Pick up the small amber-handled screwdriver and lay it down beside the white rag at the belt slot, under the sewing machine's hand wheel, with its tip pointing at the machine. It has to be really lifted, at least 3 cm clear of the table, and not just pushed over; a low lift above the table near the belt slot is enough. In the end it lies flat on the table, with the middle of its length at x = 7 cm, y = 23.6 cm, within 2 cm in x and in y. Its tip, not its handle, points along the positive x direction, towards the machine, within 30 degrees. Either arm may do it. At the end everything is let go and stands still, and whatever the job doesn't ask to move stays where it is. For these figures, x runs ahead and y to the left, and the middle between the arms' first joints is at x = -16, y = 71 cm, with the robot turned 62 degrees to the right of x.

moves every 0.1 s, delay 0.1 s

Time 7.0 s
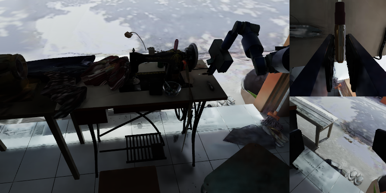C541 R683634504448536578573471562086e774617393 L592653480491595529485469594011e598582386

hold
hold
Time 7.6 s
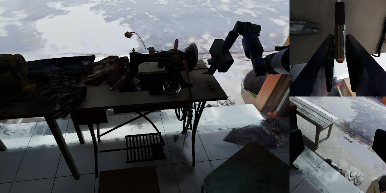C541 R683634504448536578573471562086e774617393 L592654481491595530484469594011e598583386

L501516502500495501490
L501516501500495501490
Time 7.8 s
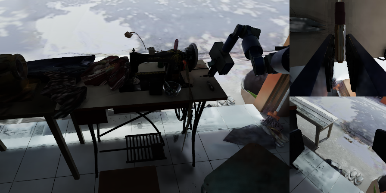C541 R683634504448536578573471562086e774617393 L593658480490595529481470593011e597582386

L500512501
L500509501500499500490
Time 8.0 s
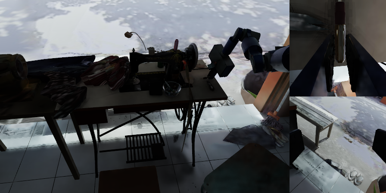C541 R683634504448536578573471562086e774617393 L593661480489595529478470593011e596581387

L500506500
L500502501
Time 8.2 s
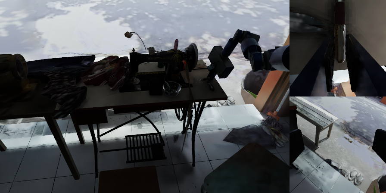C541 R683634504448536578573471562086e774617393 L593663481489595529477469592011e595580387

hold
Le499504499
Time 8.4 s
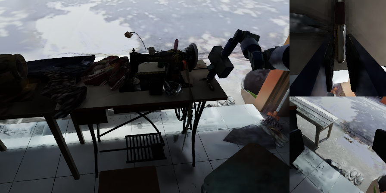C541 R683634504448536578573471562086e774617393 L593663481488595529477469592011e595579388

Le499505498
hold
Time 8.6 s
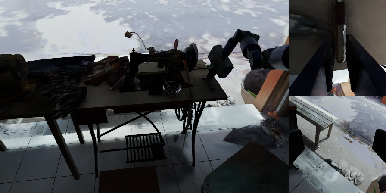C541 R683634504448536578573471562086e774617393 L593662482488595529478469592011e594579388

hold
hold
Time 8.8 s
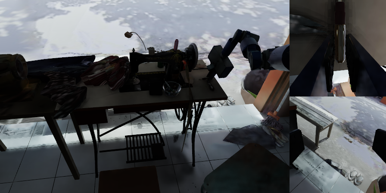C541 R683634504448536578573471562086e774617393 L593663481488595529477469592011e594579388

hold
hold
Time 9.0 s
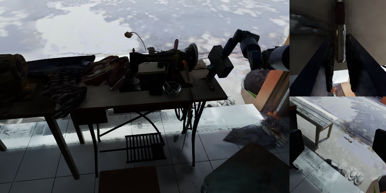C541 R683634504448536578573471562086e774617393 L593663482488595529478469592011e594579388

hold
L499500499500500500514
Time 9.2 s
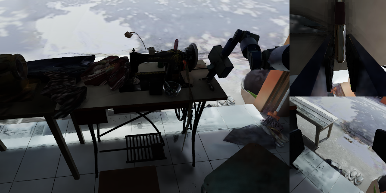C541 R683634504448536578573471562086e774617393 L593663482488595529478469592011e594579388

L500500500500500500509
hold
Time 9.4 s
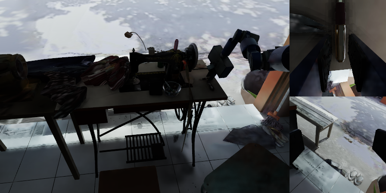C541 R683634504448536578573471562086e774617393 L593663481488595529477469592020e594580388

hold
hold
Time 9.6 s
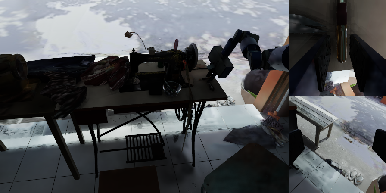C541 R683634504448536578573471562086e774617393 L593663481488595529477469592021e594579388

hold
hold
